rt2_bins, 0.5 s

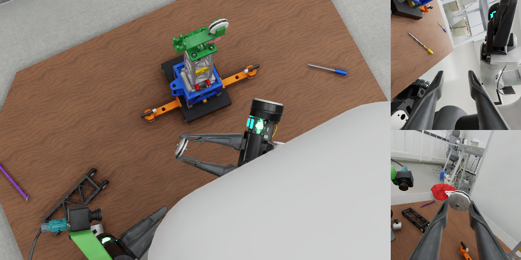R 225 16 229, 59 80 14, 76 -60 26, 23. L 170 90 151, 29 -95 -13, -33 -23 92, 29. Camera 151 45 817, 15 -8 -99, -45 -89 0

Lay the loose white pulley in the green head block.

0 142 122 146 115 132 106 255 128 128 128 128 128 128 75
